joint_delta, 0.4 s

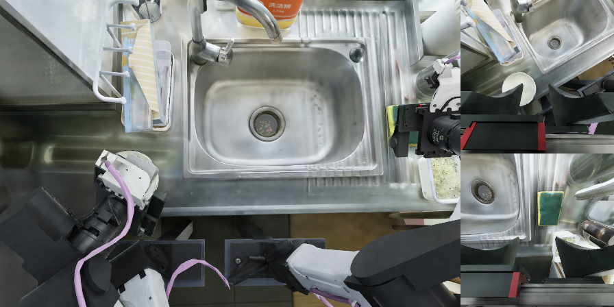R joints -50 102 75 -45 -15 -52, 255 -411 94, 40 -6 -91, 6 -99 9, 84. L joints 35 33 38 -66 45 53, 157 122 156, 68 -39 -62, -50 -87 0, 59. Camera 141 0 698, 13 -5 -99, 0 -100 5

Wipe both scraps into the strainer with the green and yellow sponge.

R500464515499500500499 L500500500500500500501
